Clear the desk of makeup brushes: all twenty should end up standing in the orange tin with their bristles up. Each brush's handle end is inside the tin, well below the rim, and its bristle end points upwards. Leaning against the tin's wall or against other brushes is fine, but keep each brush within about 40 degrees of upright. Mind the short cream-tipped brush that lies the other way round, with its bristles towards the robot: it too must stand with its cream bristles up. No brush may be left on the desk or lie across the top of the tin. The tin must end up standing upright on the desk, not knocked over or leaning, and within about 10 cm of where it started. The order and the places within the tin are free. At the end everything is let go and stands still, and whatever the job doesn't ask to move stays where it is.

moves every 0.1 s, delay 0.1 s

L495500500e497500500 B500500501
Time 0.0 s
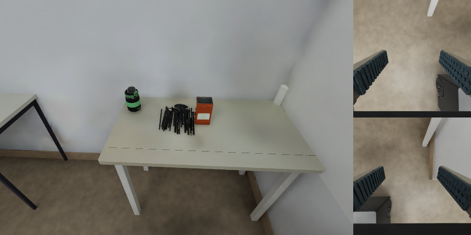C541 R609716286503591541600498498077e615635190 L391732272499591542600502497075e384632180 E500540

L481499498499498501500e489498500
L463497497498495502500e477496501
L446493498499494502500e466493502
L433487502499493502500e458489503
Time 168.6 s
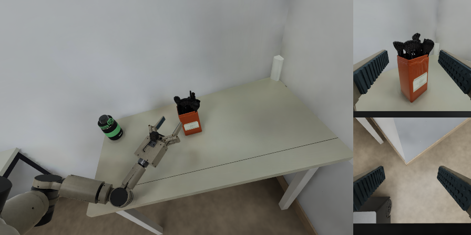C544 R619710229522591535587498451077e579629142 L468615362554492583584504446074e362609304 E532550

hold
hold
hold
hold
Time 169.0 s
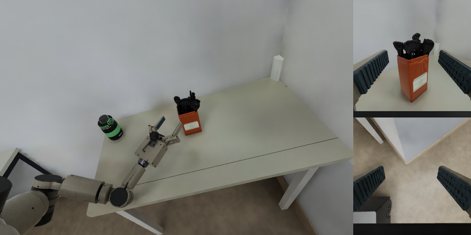C544 R619710229522591535587498451077e579629142 L468615362554492583584504446074e362609304 E532550

done
